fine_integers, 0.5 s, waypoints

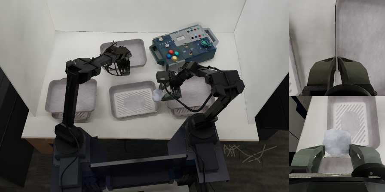R 205 -144 138, -5 56 -83, 100 6 -3, 50. L 433 29 83, 29 3 -96, 96 3 29, 2. Camera -425 15 1233, 50 -6 -86, -12 -99 0
20503,-14432,13764,-18229,-19110,-5334,5032,43261,2868,8258,20373,21074,3405,186

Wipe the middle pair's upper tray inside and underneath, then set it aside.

20876,-14216,13978,-18219,-19178,-5479,3010,43613,2715,8439,20315,20954,3477,0
